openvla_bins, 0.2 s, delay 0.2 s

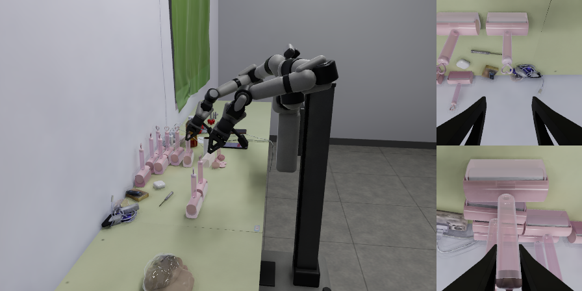R -158 -39 2095, -51 80 31, -4 34 -94, 22. L -26 11 1550, -49 79 36, -15 34 -93, 49. Camera 825, 0 -94 -34

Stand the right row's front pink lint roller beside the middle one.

133 114 111 128 132 128 32 128 128 128 128 128 128 142
